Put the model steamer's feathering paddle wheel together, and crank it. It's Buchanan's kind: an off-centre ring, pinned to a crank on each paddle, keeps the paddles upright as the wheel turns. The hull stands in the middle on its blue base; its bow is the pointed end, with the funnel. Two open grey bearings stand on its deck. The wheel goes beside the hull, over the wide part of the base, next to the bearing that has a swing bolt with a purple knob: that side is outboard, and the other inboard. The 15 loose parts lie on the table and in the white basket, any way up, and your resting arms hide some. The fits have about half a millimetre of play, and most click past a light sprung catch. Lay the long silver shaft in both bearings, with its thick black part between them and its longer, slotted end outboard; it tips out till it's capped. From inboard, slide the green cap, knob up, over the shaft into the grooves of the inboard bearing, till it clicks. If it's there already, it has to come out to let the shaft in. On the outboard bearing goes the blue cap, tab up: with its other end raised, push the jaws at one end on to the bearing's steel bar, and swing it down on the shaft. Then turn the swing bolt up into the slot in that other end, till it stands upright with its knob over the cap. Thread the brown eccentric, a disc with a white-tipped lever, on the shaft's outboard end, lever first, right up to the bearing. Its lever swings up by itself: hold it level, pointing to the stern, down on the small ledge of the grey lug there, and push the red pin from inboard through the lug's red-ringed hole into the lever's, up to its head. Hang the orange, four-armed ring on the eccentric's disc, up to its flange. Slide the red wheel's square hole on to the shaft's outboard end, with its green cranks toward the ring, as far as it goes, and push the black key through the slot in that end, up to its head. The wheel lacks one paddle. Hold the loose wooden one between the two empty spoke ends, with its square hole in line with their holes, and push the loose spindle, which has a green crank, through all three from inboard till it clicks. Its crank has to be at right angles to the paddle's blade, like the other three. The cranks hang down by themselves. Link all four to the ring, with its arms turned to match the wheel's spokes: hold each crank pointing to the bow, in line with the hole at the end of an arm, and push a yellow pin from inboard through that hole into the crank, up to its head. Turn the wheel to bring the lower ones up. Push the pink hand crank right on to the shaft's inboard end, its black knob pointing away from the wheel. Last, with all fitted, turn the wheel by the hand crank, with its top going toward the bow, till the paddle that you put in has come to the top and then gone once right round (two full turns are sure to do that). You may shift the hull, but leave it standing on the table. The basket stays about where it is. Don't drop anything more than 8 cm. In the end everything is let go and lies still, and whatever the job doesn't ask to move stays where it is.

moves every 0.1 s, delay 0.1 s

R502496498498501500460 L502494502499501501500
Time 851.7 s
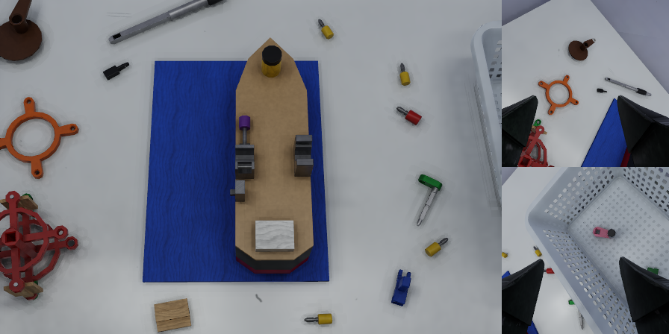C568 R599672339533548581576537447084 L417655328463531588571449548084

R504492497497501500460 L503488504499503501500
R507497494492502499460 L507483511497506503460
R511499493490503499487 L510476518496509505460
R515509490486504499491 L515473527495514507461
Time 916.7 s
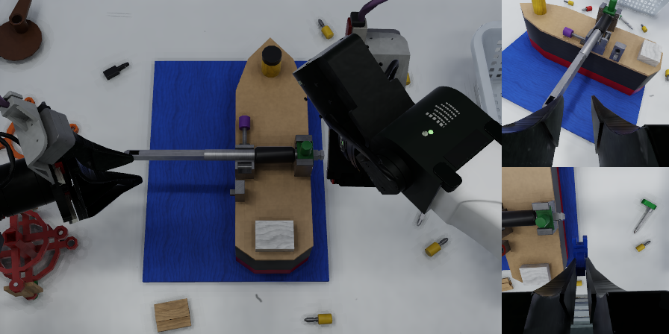C568 R528675326502586551600498499009 L467683325591514539541487410028

R464478530519500501491
R461480529520501502491
R458480529521502503491
R454483527522502504491
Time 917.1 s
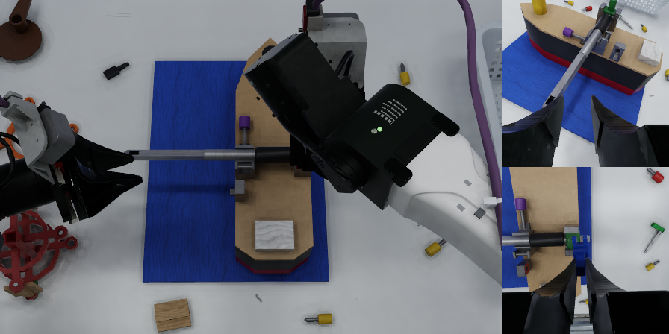C568 R519675332503579561600495502009 L467683325591514539541487410028

R451486524521502505491
R455489519520503506491
R459489515519504507491
R469486512516504507491
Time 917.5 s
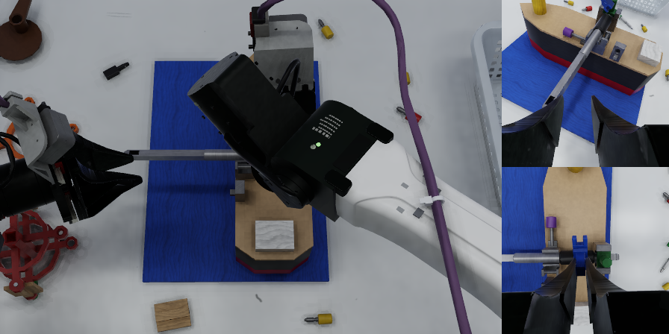C568 R506678337502570572600493504009 L467683325591514539541487410028

R475489507513504507491
R481494503511504506491
R484498500509504505491
R487502496507504504491
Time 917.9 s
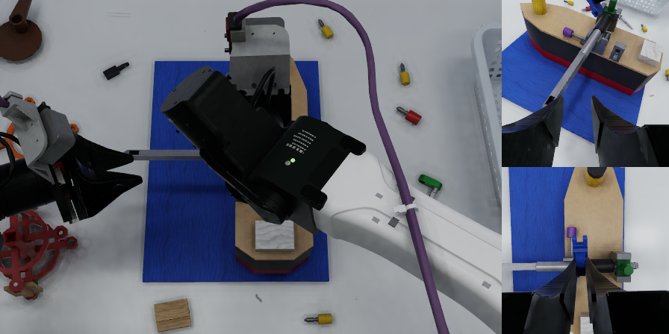C568 R502677338501564577600495503009 L467683325591514539541487410028

R490501496506504504491
R492500496506504505491
R493498497505504504491
R493496496505503504491
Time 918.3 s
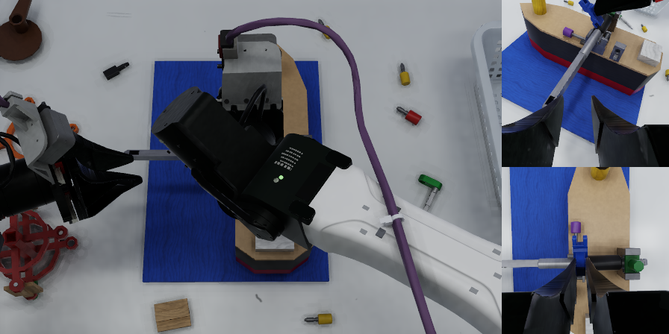C568 R500680336501563577600495503009 L467683325591514539541487410028

R493493496505503505491
R494494496505503505491
R495494497505503504491
R496491498505503504491
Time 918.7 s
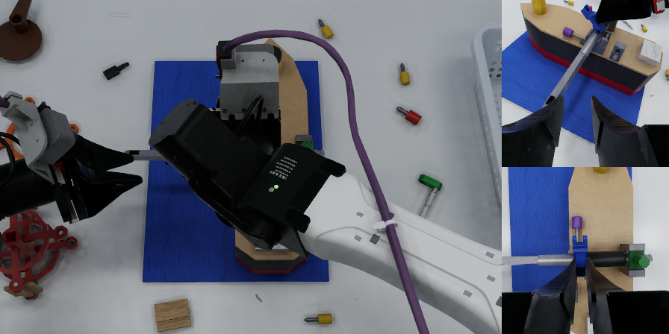C568 R500682335501563578600495502009 L467683325591514539541487410028

R496491498504503505491
R496491498504502505491
R496491498504502505491
R496491498503502505491
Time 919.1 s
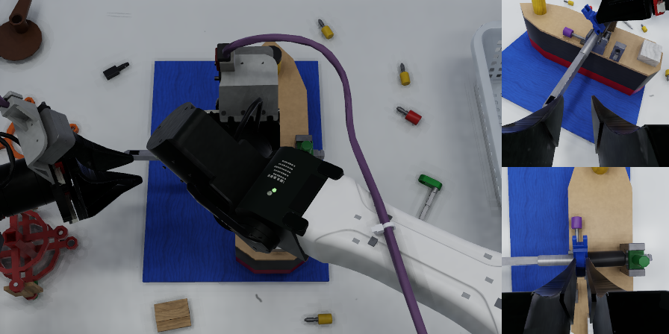C568 R500682334502562579600495502009 L467683325591514539541487410028

R495491498503502505491
R495491498503502505491
R495491498503502505491
R496491498503502505491
R496491498503502505491
R496491498503502505491
R496491498503502505491
R495491498503502505491
R496492498503502504491
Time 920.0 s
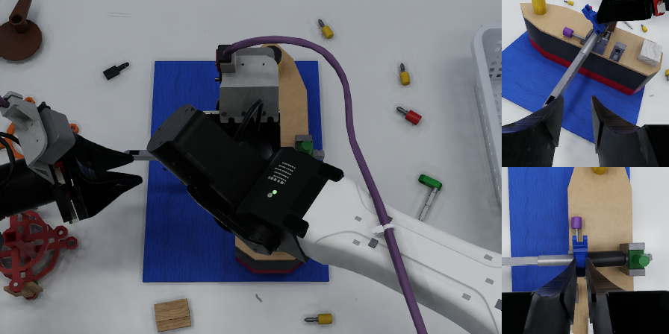C568 R500682334502561579600495501009 L467683325591514539541487410028

R496492499502501504491
R497491500502501503491
R498490501502501503491
R498490501503501503491
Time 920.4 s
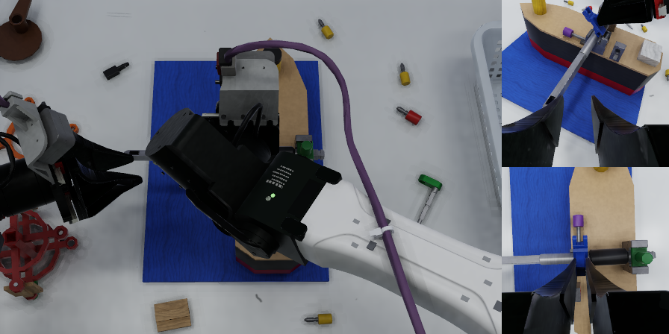C568 R499682334502561579600497500009 L467683325591514539541487410028

R498490501503500502491
R498490501502500502491
R498490501502500502491
R498490501502500502491
R498490501503500502491
R498490501503500502491
R498490501502500502491
R498490501502500502491
R498490501502500502491
R498490500502500502491
R498490501502500502491
R498490500502500502491
R498490501502500502491
R498490500502500502491
R498490500502500502491
R498490501502500502491
R498490500502500502491
R498490500502500502491
R498490501502500502491
R498490500502500502491
R498490500502500502491
R498490501502500502491
R498490501502500502491
R498490501502500502491
R498490500502500502491
R498490500502500502491
R498490501502500502491
R498491501502500502491
R498490500502500502491
R498490501502500502491
R498491501502500502491
R498491501502500502491
R498491501502500502491
R498490500502500502491
R497489498503500503491
R496488496503500503491
R496488496503500503491
R498489497503500503491
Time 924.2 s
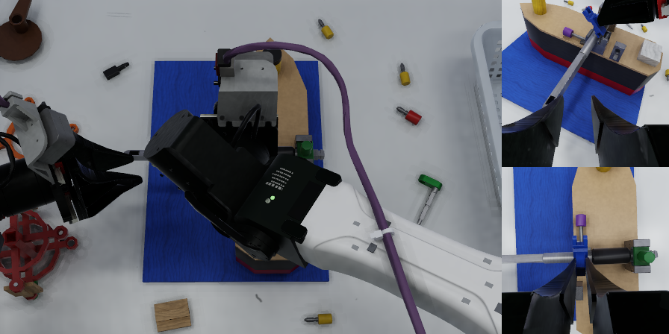C568 R498681333500561579600498501009 L467683325591514539541487410028

R500491499502501502491
R501492500
R502494500
R502494500
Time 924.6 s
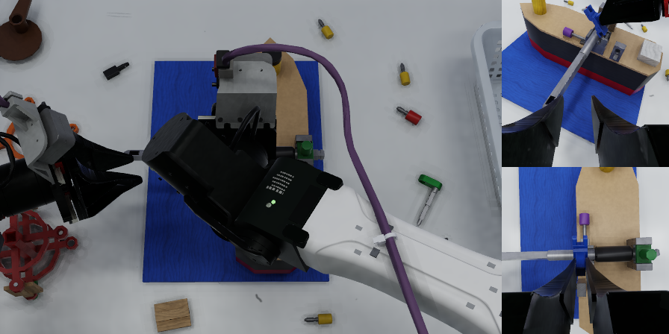C568 R498680333500560580600499501009 L467683325591514539541487410028

R502494500
R502494500
R502494500
R502494500
R501495500
R501498500
hold
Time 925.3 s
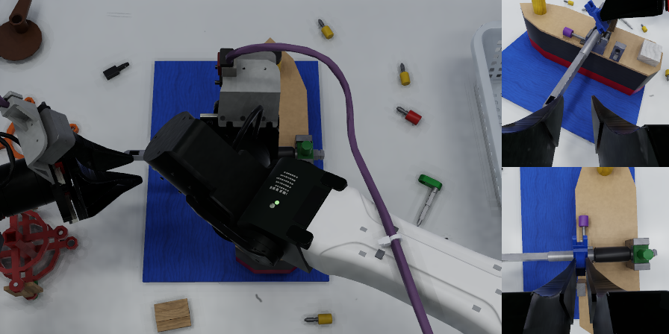C568 R498679333500559581600500500009 L467683325591514539541487410028

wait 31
R501502501
R503504502499500499491
R504506502
R504508502498500498491
R504510502
R504510502498500498491
R504511501498500498491
R503511501498500498491
R503511501498500498491
R503511501498500498491
R503511501498500498491
R503511501498500497491
R503511501498500498491
R503510501
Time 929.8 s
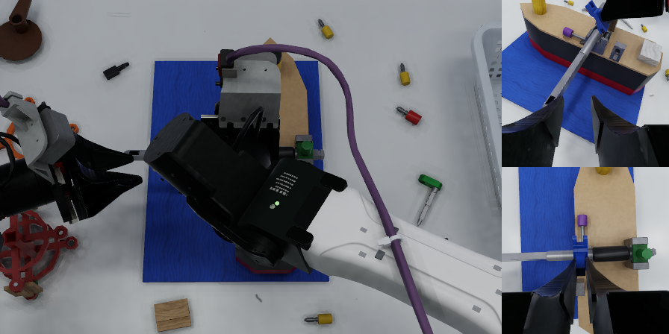C568 R498679333500559581600500500009 L467683325591514539541487410028

R502509501
R502508502
R501507502
R501507502
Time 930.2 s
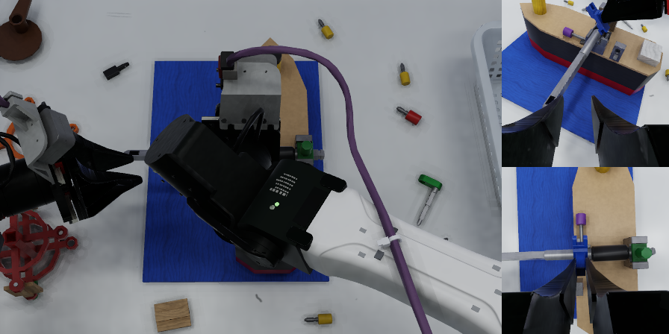C568 R499680332501560580600499500009 L467683325591514539541487410028

R501507502
R501507502
R501506502
R501506502
R500505501
R499505500
R498505500
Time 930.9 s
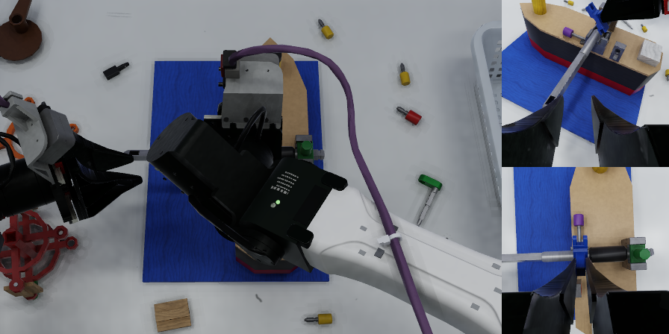C568 R499681333501560580600498499009 L467683325591514539541487410028

R498505500
R498504500
R498504500
R498504500
R498504500
R498504500
R498504500
R499502500
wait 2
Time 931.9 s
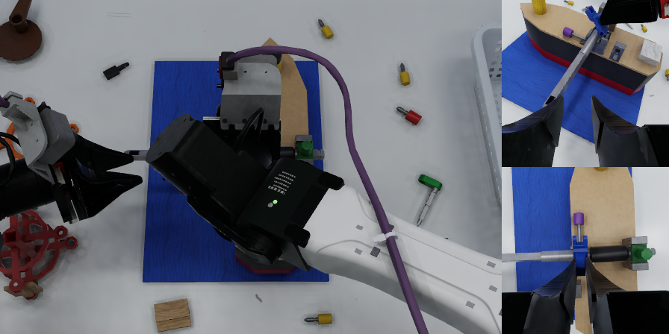C568 R499682333502560580600498500009 L467683325591514539541487410028

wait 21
R499500498
R499501496
R499502495
R499503494
R499503494
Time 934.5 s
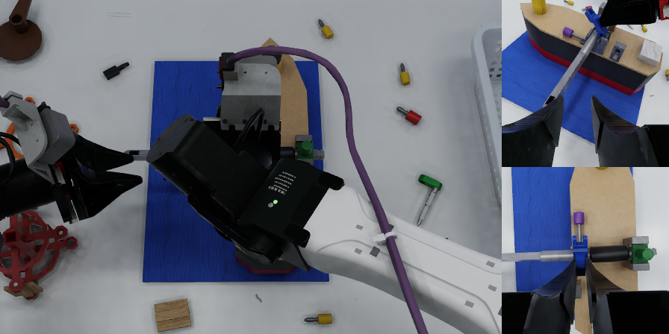C568 R499682333501561579600498500009 L467683325591514539541487410028

R500503493
R501504492
R501505491
R501505490
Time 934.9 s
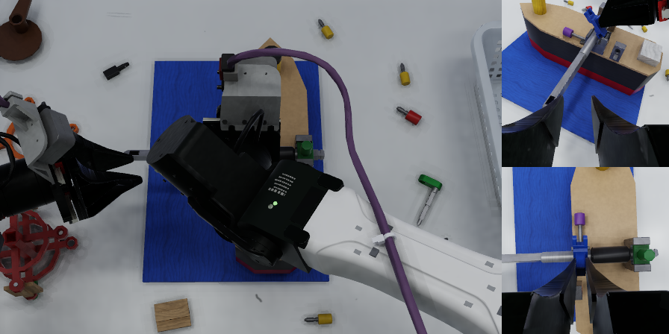C568 R499682333501560580600499500009 L467683325591514539541487410028

R501506490
R501506490
R501505490
R501506490
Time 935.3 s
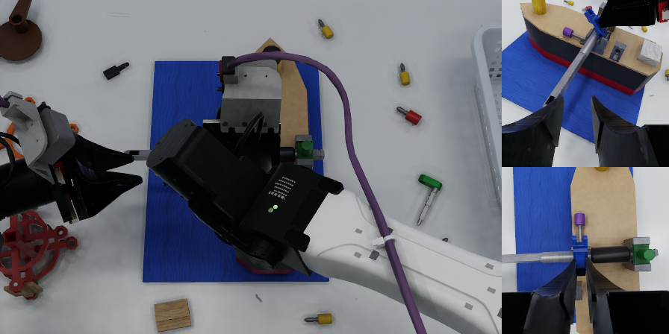C568 R499682333501559581600499500009 L467683325591514539541487410028

R501506490
R501506490
R501506490
R501506490
R501506491
R501506491497499498491
